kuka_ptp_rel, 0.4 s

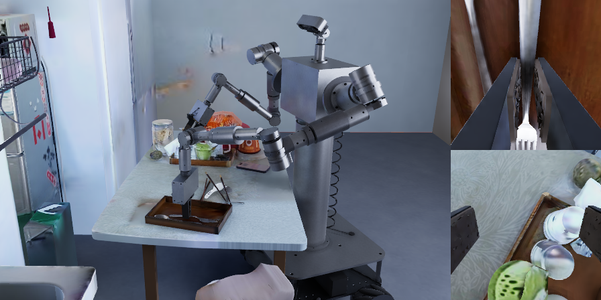R joints 84 -102 -60 -133 24 94 -6, 372 -440 154, 56 0 -83, 1 -100 0, 78. L joints 15 88 -20 -58 -77 76 -27, 536 102 25, 0 -1 -100, -60 -80 1, 9. Camera 936 1614 847, -32 -88 -34, -94 34 0

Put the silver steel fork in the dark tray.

L: PTP_REL {A1 0.20, A2 -0.04, A3 -0.12, A4 0.04, A5 0.13, A6 -0.34, A7 0.47}
L: GRIP(24.0)
